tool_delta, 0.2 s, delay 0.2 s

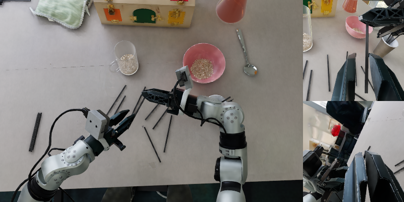R -19 666 179, -96 11 27, 21 90 39, 2. L -66 684 126, 68 28 68, 73 -32 -60, 16. Camera 860, -1 97 23, 100 1 0

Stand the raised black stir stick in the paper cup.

R525509445484508476498 L482459490508488504501
